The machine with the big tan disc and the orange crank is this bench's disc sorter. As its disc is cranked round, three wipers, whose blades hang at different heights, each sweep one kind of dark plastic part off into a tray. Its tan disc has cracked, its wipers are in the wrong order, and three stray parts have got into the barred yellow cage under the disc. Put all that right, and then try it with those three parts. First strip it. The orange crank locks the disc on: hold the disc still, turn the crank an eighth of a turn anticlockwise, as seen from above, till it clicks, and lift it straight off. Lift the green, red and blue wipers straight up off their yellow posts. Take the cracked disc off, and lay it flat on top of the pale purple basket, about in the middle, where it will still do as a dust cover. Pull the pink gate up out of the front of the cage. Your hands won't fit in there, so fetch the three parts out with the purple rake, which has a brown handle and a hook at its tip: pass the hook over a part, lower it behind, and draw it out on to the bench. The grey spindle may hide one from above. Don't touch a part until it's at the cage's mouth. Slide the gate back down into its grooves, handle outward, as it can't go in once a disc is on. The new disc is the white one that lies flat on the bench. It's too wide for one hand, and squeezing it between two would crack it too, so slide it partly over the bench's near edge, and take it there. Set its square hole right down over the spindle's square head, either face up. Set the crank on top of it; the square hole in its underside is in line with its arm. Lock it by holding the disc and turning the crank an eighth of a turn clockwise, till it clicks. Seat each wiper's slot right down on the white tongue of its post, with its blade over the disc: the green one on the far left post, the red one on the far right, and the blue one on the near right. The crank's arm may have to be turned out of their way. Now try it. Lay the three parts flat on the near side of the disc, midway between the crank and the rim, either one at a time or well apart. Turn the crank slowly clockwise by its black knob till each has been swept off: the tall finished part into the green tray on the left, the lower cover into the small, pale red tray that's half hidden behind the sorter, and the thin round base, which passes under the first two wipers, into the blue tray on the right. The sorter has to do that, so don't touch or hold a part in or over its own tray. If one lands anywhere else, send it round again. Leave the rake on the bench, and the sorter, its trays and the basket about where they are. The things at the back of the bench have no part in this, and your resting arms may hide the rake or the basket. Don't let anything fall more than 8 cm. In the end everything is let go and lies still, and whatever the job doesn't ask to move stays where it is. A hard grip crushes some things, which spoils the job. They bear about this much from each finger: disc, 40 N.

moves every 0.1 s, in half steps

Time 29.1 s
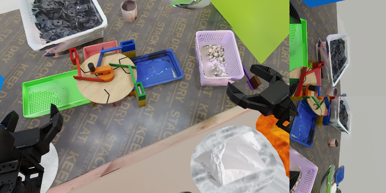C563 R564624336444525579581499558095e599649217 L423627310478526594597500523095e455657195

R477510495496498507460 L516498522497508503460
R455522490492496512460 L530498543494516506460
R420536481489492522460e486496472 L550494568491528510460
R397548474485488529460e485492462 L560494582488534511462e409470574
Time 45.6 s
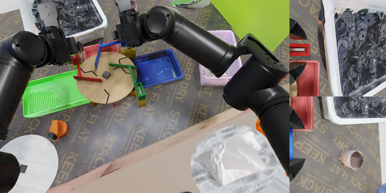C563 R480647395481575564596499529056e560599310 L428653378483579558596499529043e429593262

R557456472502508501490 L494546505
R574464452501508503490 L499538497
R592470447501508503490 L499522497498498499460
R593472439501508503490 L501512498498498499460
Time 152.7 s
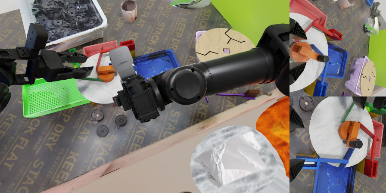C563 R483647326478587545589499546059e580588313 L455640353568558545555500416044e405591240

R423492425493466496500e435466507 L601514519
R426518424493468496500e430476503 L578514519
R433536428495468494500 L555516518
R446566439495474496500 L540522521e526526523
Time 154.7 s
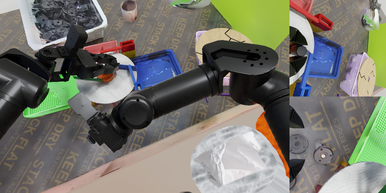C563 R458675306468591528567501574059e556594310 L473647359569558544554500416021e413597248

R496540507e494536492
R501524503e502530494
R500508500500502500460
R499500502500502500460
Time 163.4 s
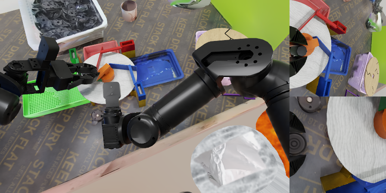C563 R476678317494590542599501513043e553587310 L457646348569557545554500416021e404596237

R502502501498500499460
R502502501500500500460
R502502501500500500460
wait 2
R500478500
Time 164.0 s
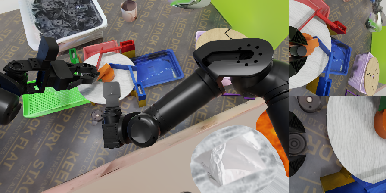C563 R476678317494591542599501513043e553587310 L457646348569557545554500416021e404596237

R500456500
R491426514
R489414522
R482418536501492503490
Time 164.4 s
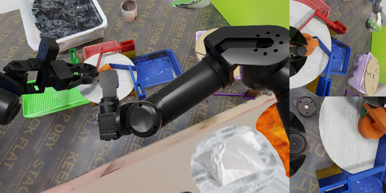C563 R476665319494591541599500514043e557580311 L457646348569557545554500416021e404596237

R480430544501482503490
R481454561503468503490
R479476567503454503490
R486490571502452501490e529490503
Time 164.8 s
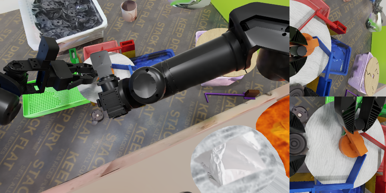C563 R472658328483591538593501538043e562573312 L457646348569557545554500416021e404596237

R488492572503452499490e518494502
R488496559502460501490
R490498551502468501490
R494508532502482501490
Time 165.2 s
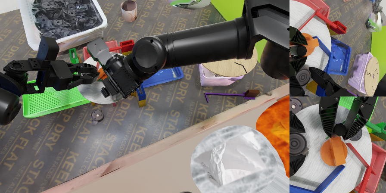C563 R469659339472591531576501566043e564572312 L457646348569557545554500416021e404596237

R496512518
R497518503
R497520501
R497512501
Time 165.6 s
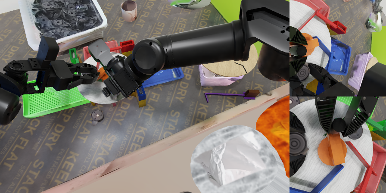C563 R469663341471591531575501567043e563574312 L457646348569557545554500416021e404596237

Re502512501
R497498503e504510501
hold
hold
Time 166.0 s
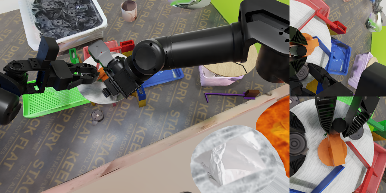C563 R469663341471591531574501567043e563575312 L457646348569557545554500416021e404596237

hold
hold
R499498502500498500515
R500498500500498500515
R500478500502500501514
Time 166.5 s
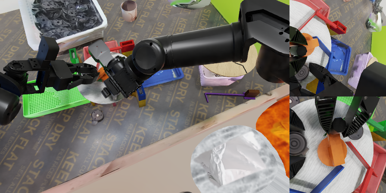C563 R469663341471591531574501567051e563575312 L457646348569557545554500416021e404596237

R499458497502500501507
R488460477503514503500
R482476457505528504500
R474496424507534504500e483544501 L495500503
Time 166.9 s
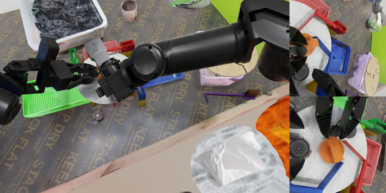C563 R468655337476588540584499554058e562575312 L457646348569557545554500416021e404596237

R469504413508540507500e461558496 L491500508
R457520396504536508500 L490498512
R450528398505532504500 L488498513
R454530420503518503500 L488498513
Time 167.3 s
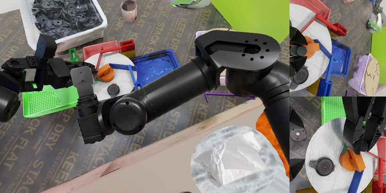C563 R459658319484585551596500529058e550585309 L455646350569557544554500416021e405596239

R463532446 L489498513
R485518483 L491500514
R495508494 L491500516
Re492482498 L493498517
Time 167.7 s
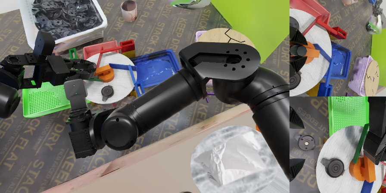C563 R456662315485585550596501528058e544588307 L453647353569557544554500416021e407596241

Re492478498 L493498515
L495498515
L495498517
L496498518
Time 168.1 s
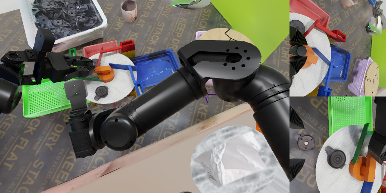C563 R456662315485585551596500528058e543586307 L452647356569558544554500416021e409596244

L499498516
L499498516
Re492482498 L501498517
Re492482498 L501498517
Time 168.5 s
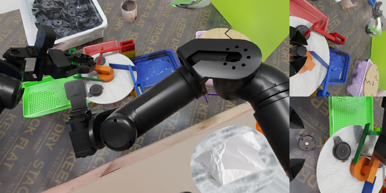C563 R456662315485585551596501528058e543584307 L453647359569558544554500416021e411596247

L501498515
L503498516
L505498516
L506498514
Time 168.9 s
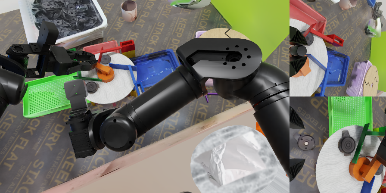C563 R456662315485585551596500528058e543584307 L454647362569558544554500416021e414597249

L507498513
L503498509
L501498504
hold
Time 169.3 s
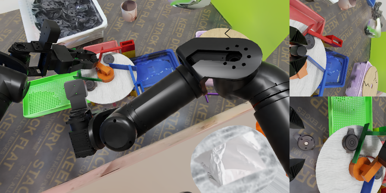C563 R456662315485585551596500528058e543584307 L454647363569558544554500416021e415597251

hold
R496520511
R493542523
R496552526
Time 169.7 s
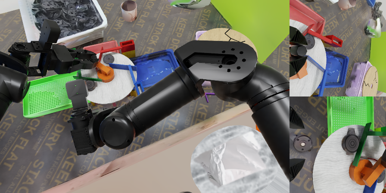C563 R455665317484585551596501529058e542585306 L454647363569558544554500416021e415597251

R497548522
R496546520
R496546520e498548493
R500534513e504544495
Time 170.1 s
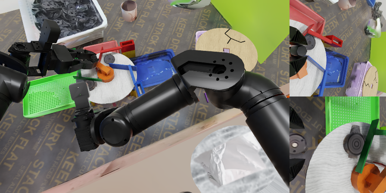C563 R454676321484584551596500529058e541592305 L454647363569558544554500416021e415597251

R503524505
R501506504500502500460
R499500502500502500460
R500500500500500500460
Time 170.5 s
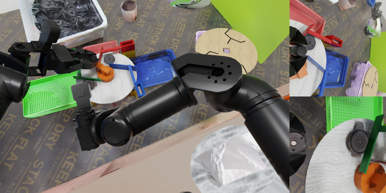C563 R454677322485585551596500528041e541594305 L454647363569558544554500416021e415597251

R499500502500500500460
R499500502500500500460
R499500502500500500460e504510499
Re504510499
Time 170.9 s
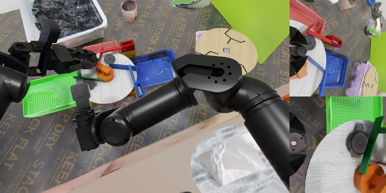C563 R453677322485585551596500529041e541595305 L454647363569558544554500416021e415597251

hold
hold
hold
R505478491
R508458482
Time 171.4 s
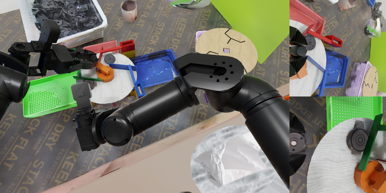C563 R455675321486585551596500528041e543594306 L454647363569558544554500416021e415597251

R510436480
R520424483
R526422498499496502490
R528426505499494502490
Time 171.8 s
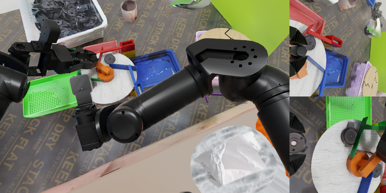C563 R460661319485585550596500529041e549587309 L454647363569558544554500416021e415597251

R530452539502480501490
R526478563502462501490
R536492585502460501490
R536496591502460501490
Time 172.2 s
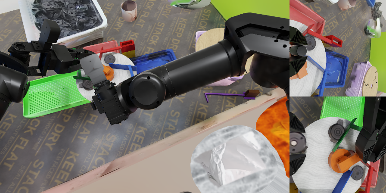C563 R465656331470585544584502554041e563579313 L454647363569558544554500416021e415597251

R530502577503468499490
R523504560503478499490
R513514531501488498490e515508500
R509518518e506518502
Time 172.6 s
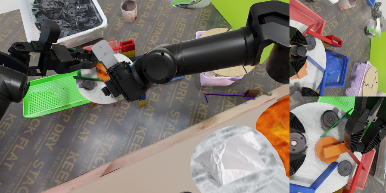C563 R469658341465585540576500565041e569577313 L454647363569558544554500416021e415597251

R500524500
R500522500
R500514500
R501506498
